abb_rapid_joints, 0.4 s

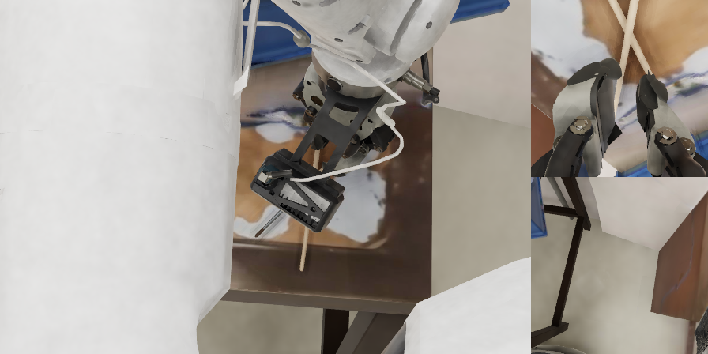R joints -67 -41 79 -135 -50 30 75, 455 -237 298, 81 13 -57, 17 -99 1, 120. L joints -24 -88 63 -88 122 -12 29, 379 115 30, -3 1 -100, 50 87 -1, 11. Camera -16 200 845, 40 -3 -92, 7 -100 6
T_ROB_R: MoveAbsJ [-66.7,-41.2,79.3,-135.4,-50.3,30.4,75.3], vmax, fine, tool0;
T_ROB_R: g_MoveTo 120.2;
T_ROB_L: MoveAbsJ [-24.3,-88.0,63.2,-88.5,122.4,-12.1,28.7], vmax, fine, tool0;
T_ROB_L: g_MoveTo 11.0;

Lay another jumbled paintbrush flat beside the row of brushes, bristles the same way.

T_ROB_L: MoveAbsJ [-24.1,-90.7,64.2,-87.0,127.6,-7.7,30.3], vmax, fine, tool0;
T_ROB_L: g_MoveTo 10.9;
